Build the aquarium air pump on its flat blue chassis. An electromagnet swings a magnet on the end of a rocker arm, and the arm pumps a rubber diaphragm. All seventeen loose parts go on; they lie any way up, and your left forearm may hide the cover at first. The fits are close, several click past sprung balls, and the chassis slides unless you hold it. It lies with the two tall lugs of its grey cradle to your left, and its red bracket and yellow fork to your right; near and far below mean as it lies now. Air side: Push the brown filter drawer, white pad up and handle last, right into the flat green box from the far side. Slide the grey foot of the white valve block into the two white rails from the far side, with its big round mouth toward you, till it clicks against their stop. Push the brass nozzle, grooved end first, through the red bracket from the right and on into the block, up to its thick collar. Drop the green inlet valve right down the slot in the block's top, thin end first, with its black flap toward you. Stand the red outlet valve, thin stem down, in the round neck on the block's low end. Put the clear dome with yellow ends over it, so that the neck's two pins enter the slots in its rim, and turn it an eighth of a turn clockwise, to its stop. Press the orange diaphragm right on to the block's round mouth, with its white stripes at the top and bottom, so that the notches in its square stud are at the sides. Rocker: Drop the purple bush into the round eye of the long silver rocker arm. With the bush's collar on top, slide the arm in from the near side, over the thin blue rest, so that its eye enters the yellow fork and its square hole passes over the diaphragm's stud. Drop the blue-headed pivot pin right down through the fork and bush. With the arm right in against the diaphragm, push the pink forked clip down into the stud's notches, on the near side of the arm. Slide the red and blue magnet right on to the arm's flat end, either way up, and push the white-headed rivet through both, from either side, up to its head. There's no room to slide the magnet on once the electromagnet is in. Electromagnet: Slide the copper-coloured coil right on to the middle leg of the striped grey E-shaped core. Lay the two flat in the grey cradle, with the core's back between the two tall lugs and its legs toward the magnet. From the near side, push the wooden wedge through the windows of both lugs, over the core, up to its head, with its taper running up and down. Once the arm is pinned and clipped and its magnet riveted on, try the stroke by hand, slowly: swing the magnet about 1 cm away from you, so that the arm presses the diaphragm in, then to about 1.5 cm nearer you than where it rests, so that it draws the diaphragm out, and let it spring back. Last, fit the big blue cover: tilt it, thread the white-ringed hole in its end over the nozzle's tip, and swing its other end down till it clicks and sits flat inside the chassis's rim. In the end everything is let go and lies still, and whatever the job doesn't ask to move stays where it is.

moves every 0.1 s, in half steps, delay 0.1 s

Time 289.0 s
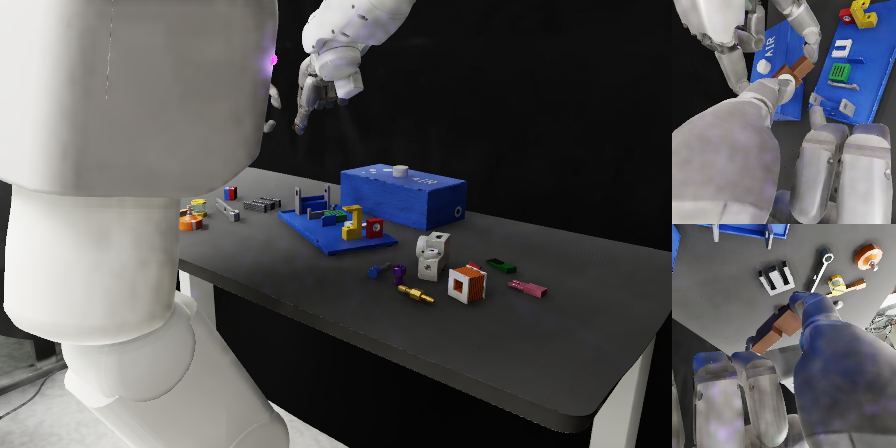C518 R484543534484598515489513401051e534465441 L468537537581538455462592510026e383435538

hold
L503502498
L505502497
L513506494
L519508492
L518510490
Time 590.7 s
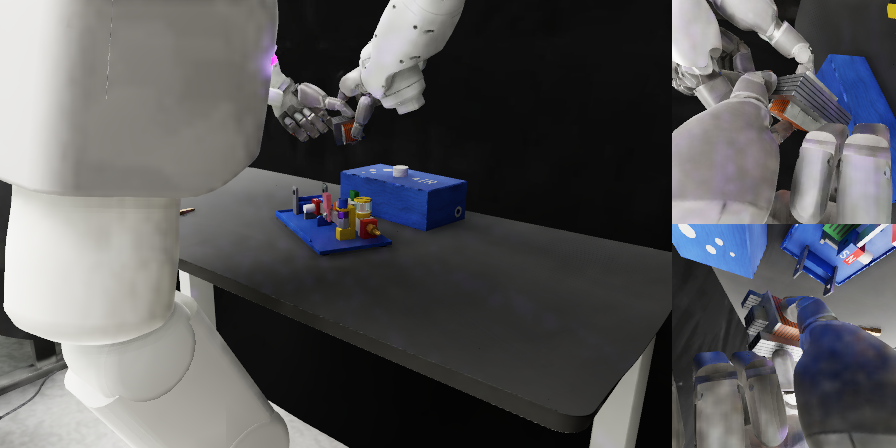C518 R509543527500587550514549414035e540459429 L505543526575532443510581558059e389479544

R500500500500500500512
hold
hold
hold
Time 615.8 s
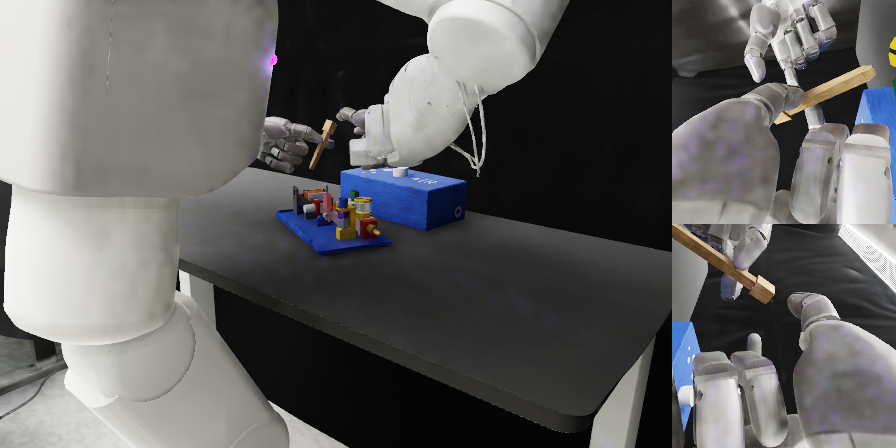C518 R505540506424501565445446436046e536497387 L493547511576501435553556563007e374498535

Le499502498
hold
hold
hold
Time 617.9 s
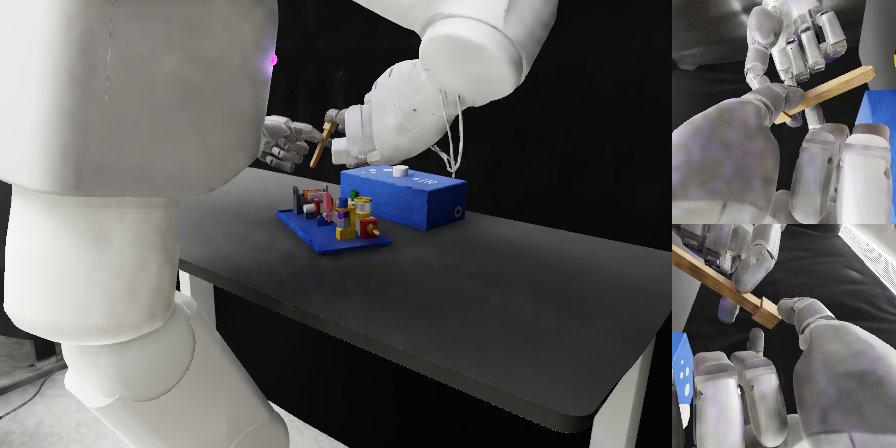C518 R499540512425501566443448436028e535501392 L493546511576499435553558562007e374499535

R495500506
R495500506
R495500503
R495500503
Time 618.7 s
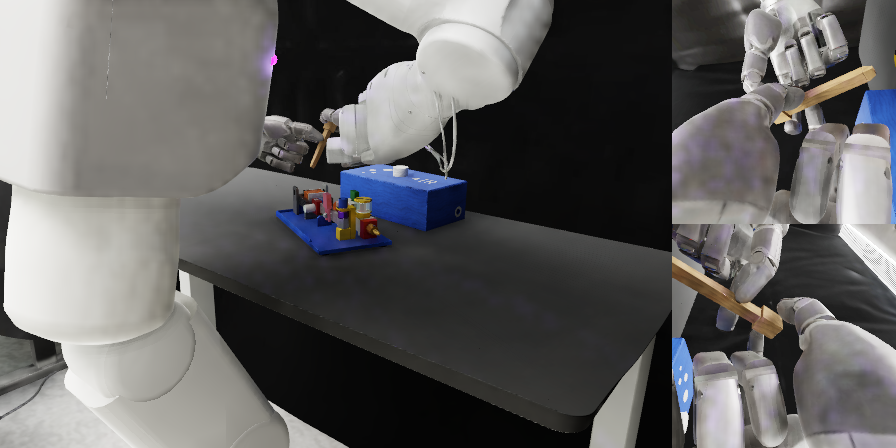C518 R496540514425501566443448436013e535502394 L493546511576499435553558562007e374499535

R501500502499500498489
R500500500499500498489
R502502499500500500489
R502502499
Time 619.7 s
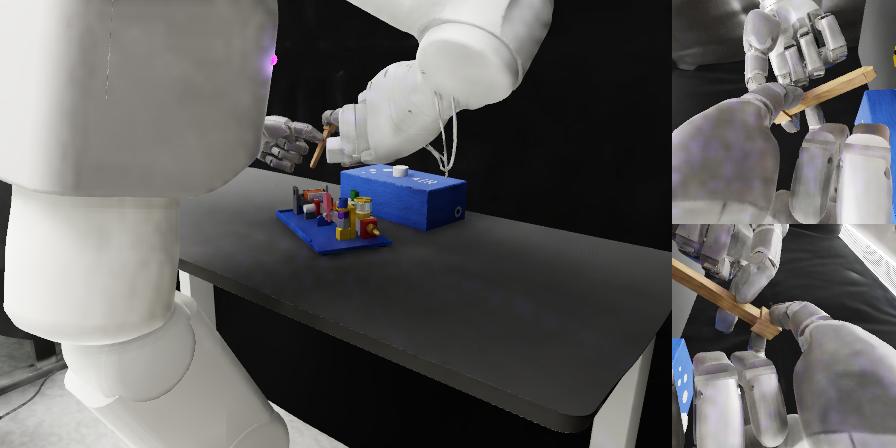C518 R497540514425501566443448436013e535502394 L493546511576499435553558562013e374498535

hold
hold
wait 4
L490500507
L483500514
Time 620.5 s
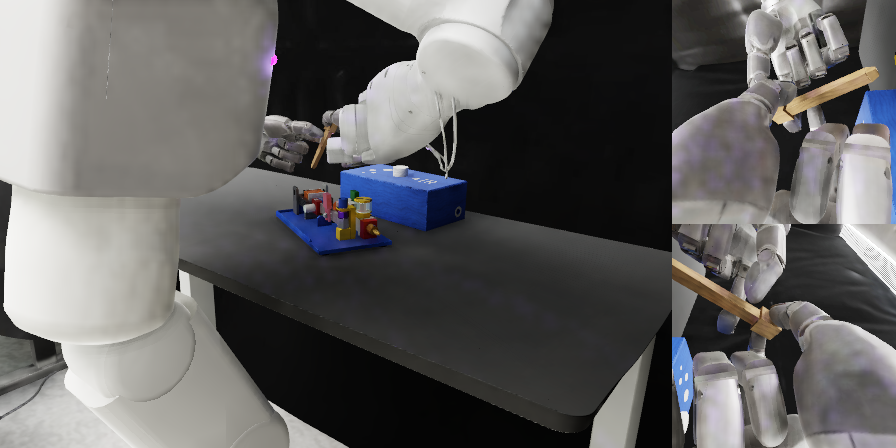C518 R497540514425501566443448436013e535502394 L493546512576500436553558562019e373498535

L485500513
L485500513
L485500513
L486500512
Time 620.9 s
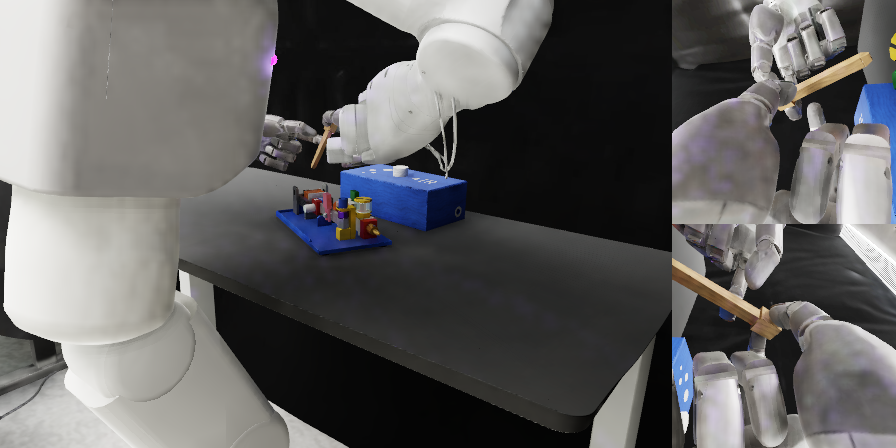C518 R497540514425501566443448436013e535502394 L490546514576500435553558562019e371497535

L485498510
L487498509
L490500510
L491500509
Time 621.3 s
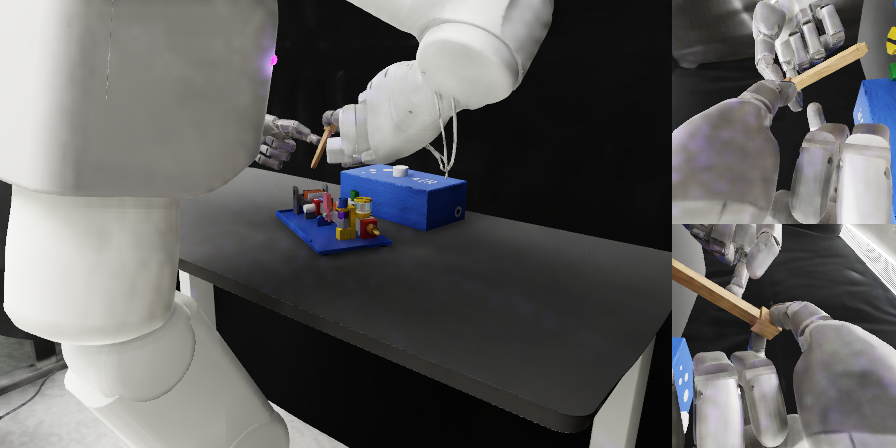C518 R497540514425501566443448436013e535502394 L487546517576500435553558562019e369495535

L490498507
L492498506
L492498506
L495500503
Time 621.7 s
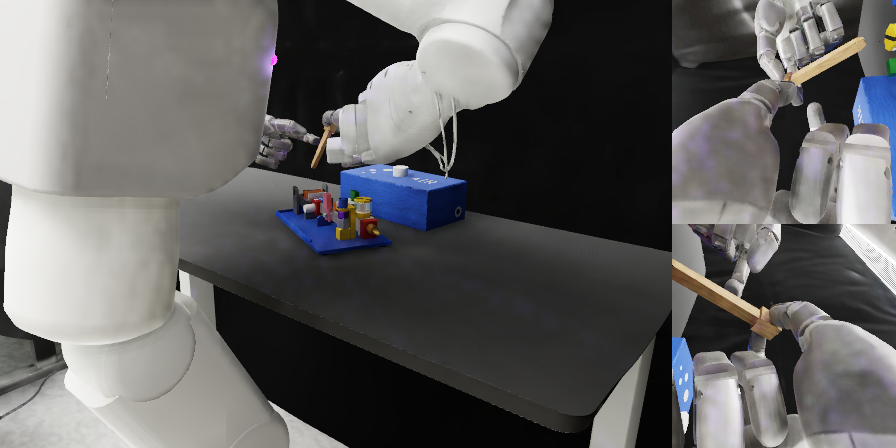C518 R497540514425501566443448436013e535502394 L485546518576500436553558562019e367494535

L497488502
L497476502
L496476505
L498488504
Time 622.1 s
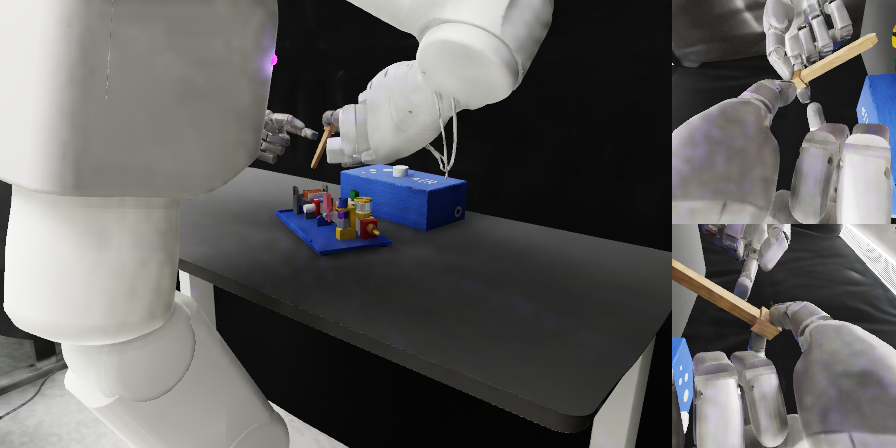C518 R497540514425501566443448436013e535502394 L484543519576499435553558562019e366492535

hold
hold
hold
L498504504e500500500
L496520515501506504500e507500503
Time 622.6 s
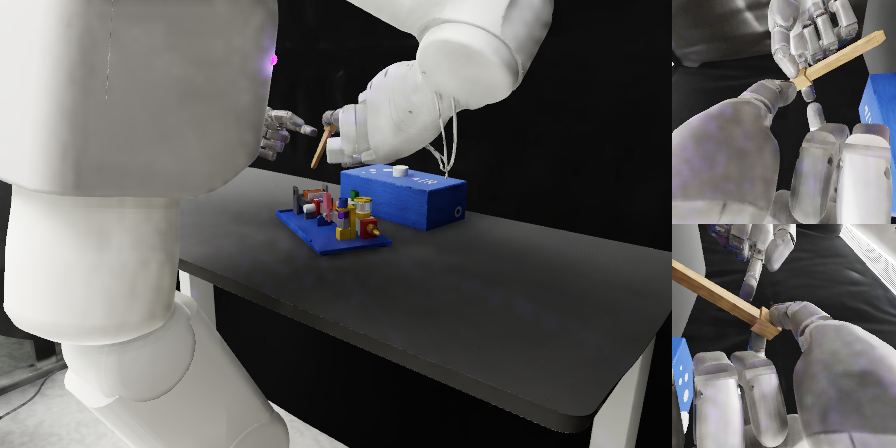C518 R497540514425501566443448436013e535502394 L484542519576499436553558562019e366492535

L491538529503514508500e513498505
L484550540505518511500e519498509
L476556553508520514500e521498509
L469558563505522518500e525496512
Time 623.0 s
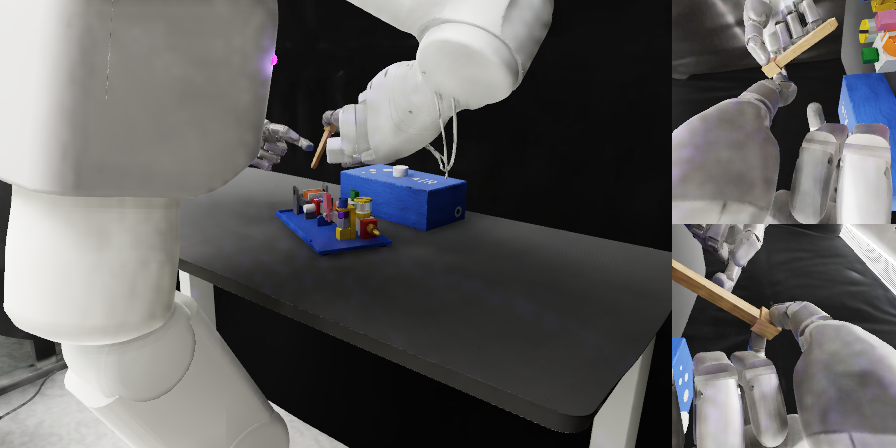C518 R497540514425501566443448436013e535502394 L481552527569507428555561558019e368491536

L461554569505522521500e528494512
L455544571505520521500e527492510
L453532569502518520500e524494510
L459522560501514519500e520494508
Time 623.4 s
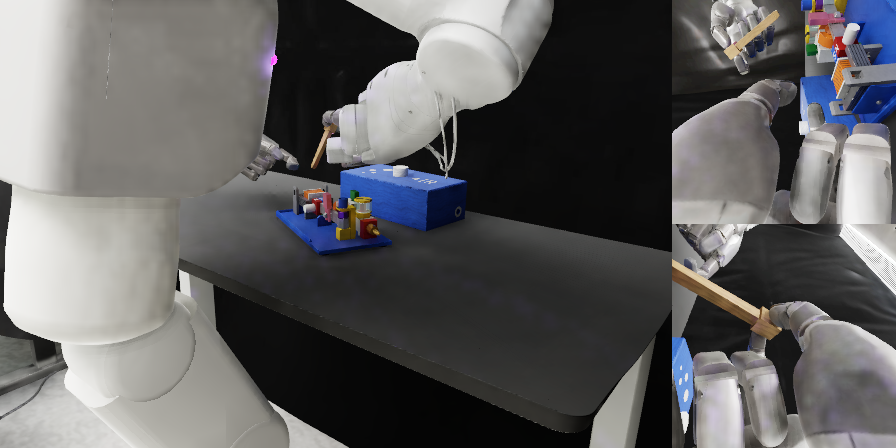C518 R497540514425501566443448436013e535502394 L471563543554520418553568551019e374490539

L468514545499508516500e516494506
L480504527500504510500e510496503
L494500509e503498500
hold
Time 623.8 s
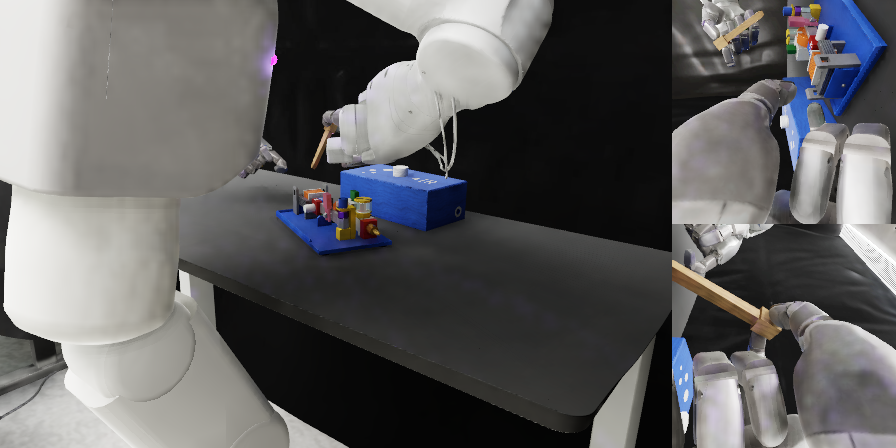C518 R497540514425501566443448436013e535502394 L465566551547525415548573548020e377489540

hold
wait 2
R494500502500498500490e500500503
R481500504501492494490e500502510
R466502507502486489490e500504517
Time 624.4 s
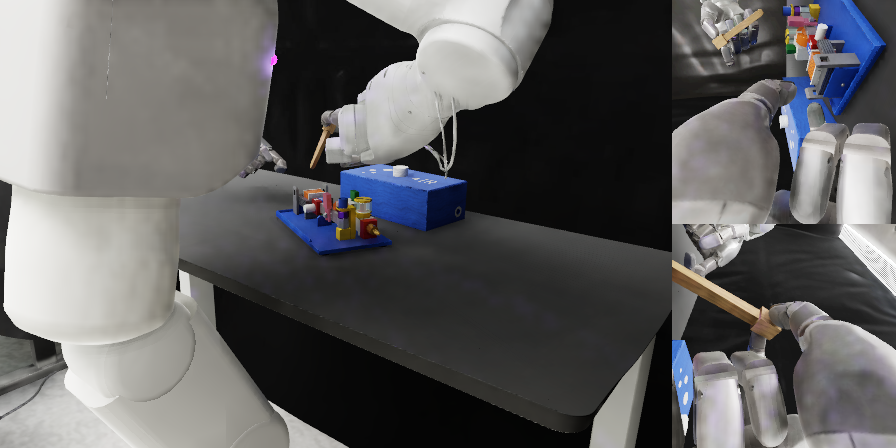C518 R495540514424502565444449435013e535502395 L465566551547525415548573548020e377489540

R448506510502478486490e500508527
R433510508505472482490e498508536
R421514506506466477490e497508541
R416518505506462471490e496508547
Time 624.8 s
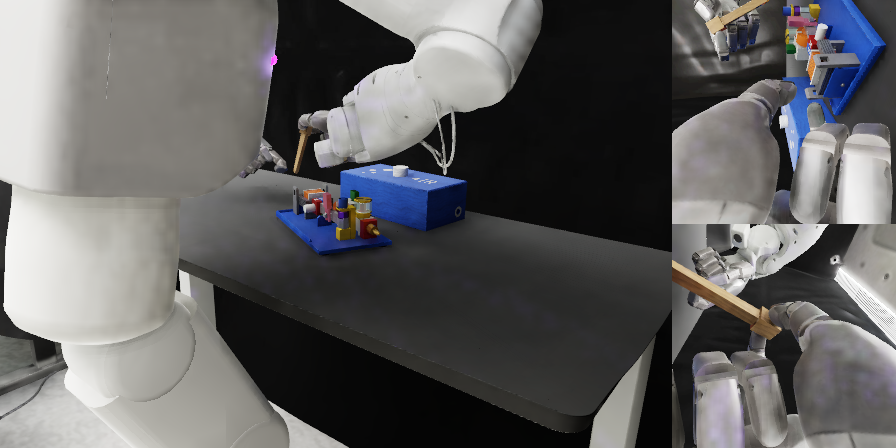C518 R482542516414511549451458424013e534503401 L465566551547525415548573548020e377489540

R412526500507458465490e494506553
R412534496507456461490e493504559
R418540494506456457490e492502562
R427546493507454451490e489498564
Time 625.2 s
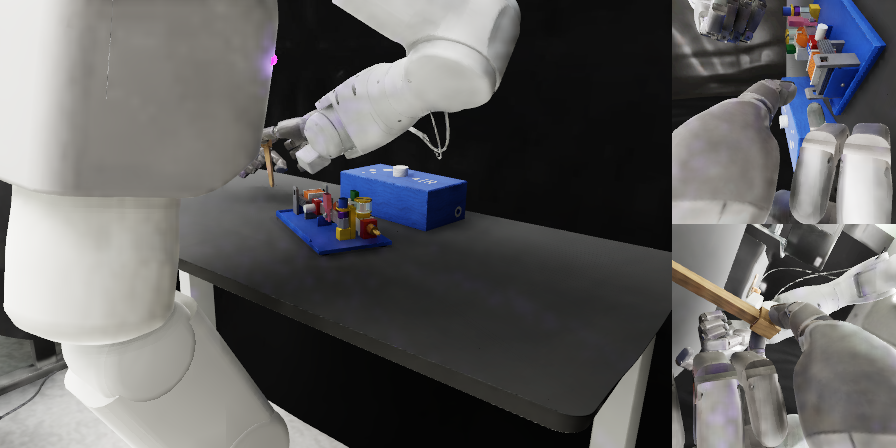C518 R463549515409535520470474408013e533505413 L465566551547525415548573548020e377489540

R437552493510456449490e486496566
R451556496511458446490e484492565
R466556500511460443490e482488564
R482552505513462442490e480486563
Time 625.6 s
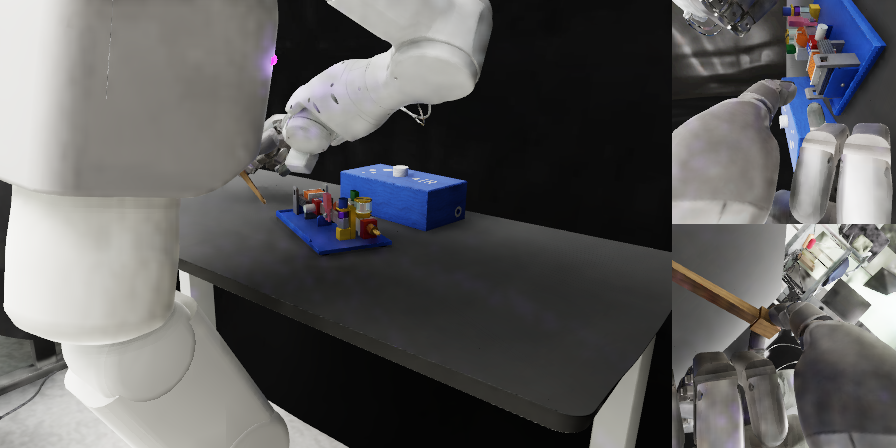C518 R451562513428570496495488401013e530503427 L465566551547525415548573548020e377489540

R495548513516464442490e478484559
R505540521517468444490e477482555
R511532526518474446490e477482551
R517522532519478450490e478482545
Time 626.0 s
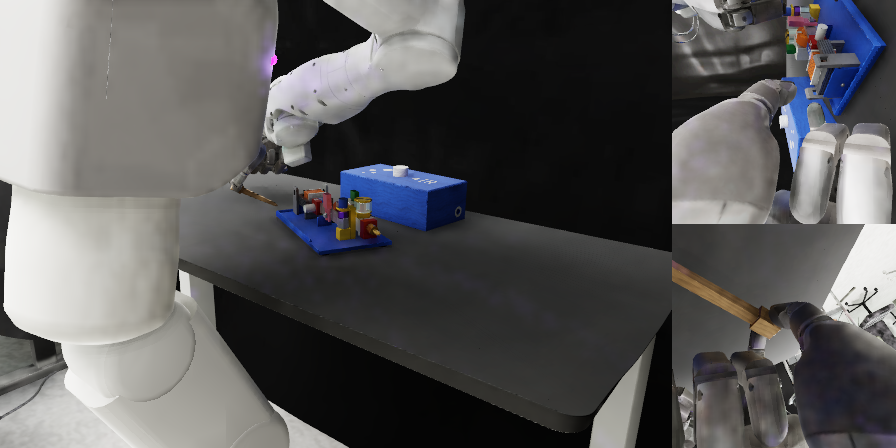C518 R451573517473596493520498402013e525500441 L465566551547525415548573548020e377489540

R519512533518480456490e480484538
R517506532516484464490e481486533
R515502528514488471490e484488526
R512500524511490478490e488490518
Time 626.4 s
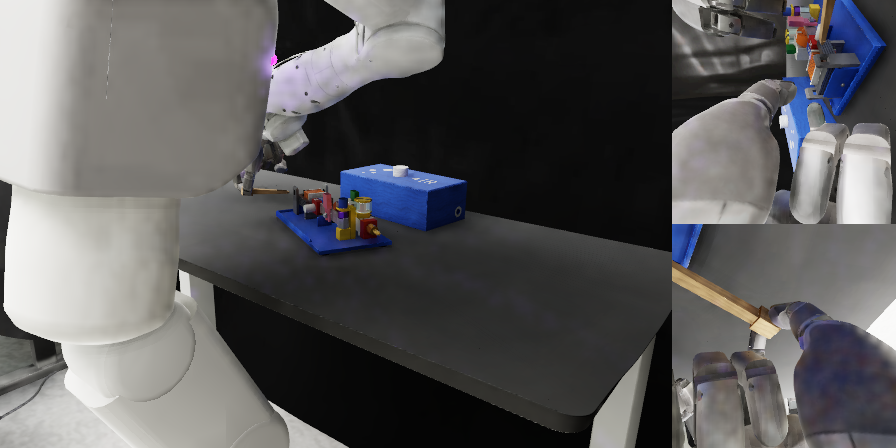C518 R454575523500600502532502405013e521497447 L465566551547525415548573548020e377489540

R505498514506494488490e492494510
R501498504e498498504
R501500502
hold
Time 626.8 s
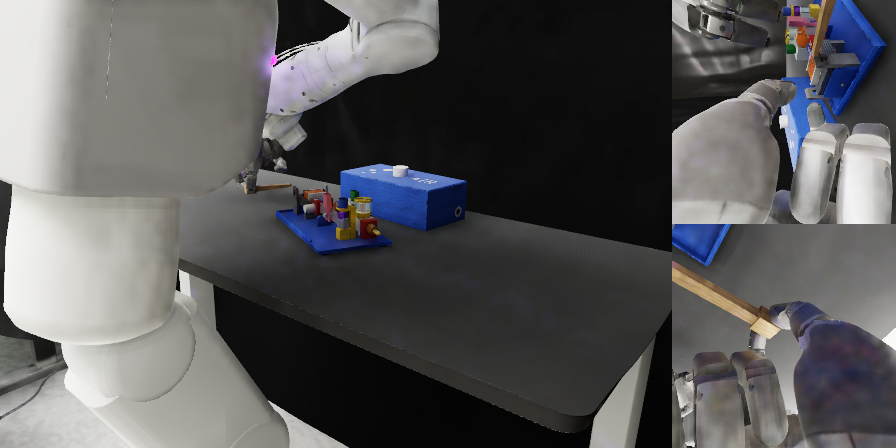C518 R455575525507600506536503407013e520496449 L465566551547525415548573548020e377489540

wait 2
R503502500
R503506500
R502508499500502503490
R500508500
R502506499
hold
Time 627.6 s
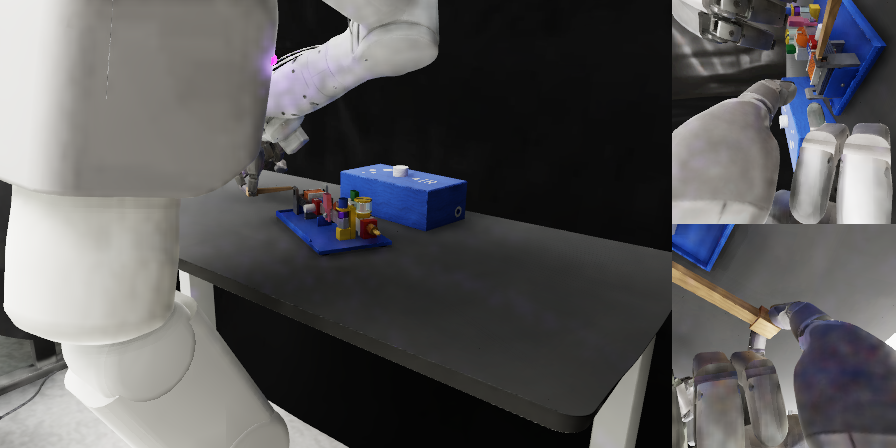C518 R456576525507600506535503406013e519497449 L465566551547525415548573548020e377489540

R500504500
R500508500
R502508499
R502506499500500503490e500512490
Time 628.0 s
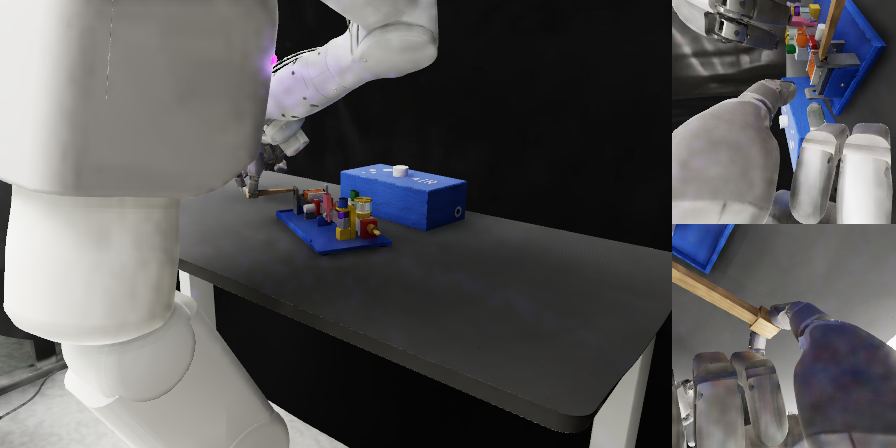C518 R456577525506600506535503406013e519497449 L465566551547525415548573548020e377489540

R500506500e500514490
R500506497
hold
hold
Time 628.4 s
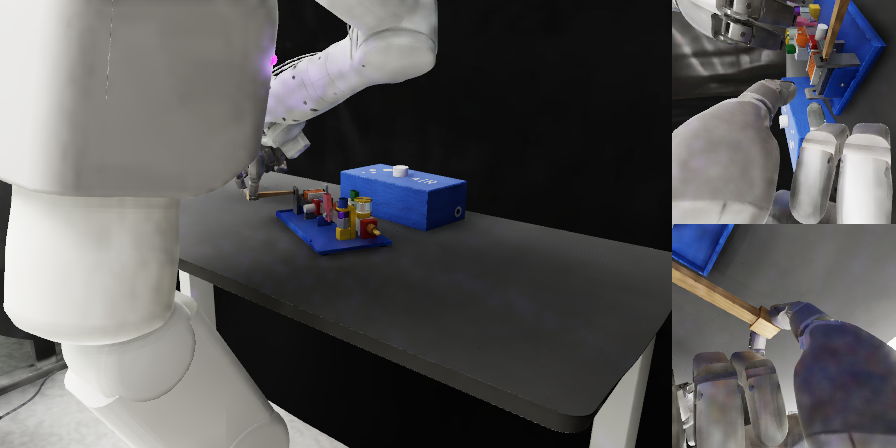C518 R456578525505600506535504406013e519499448 L465566551547525415548573548020e377489540

hold
R503500500
R506500501
R507500503
R507500503
R507500503
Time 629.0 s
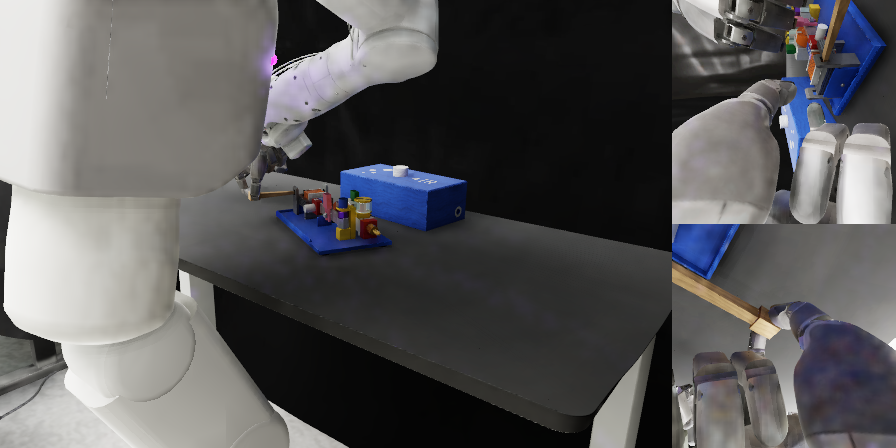C518 R457578526505600506535503406013e519499448 L465566551547525415548573548020e377489540

R507500503
R507500503
R508500504
R505498504
